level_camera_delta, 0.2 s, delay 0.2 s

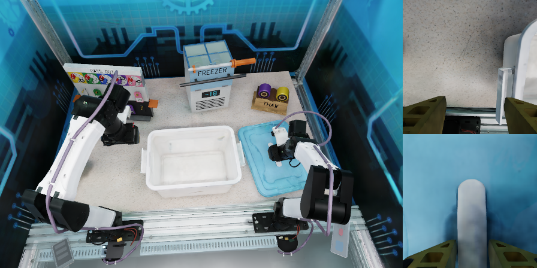R 317 903 470, -10 92 38, 97 1 24, 24. L -256 700 411, -1 98 21, 100 0 6, 50. Camera 945, 0 85 53, 100 0 0

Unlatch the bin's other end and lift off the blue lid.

R502516501500500499486 L500500500500500500501
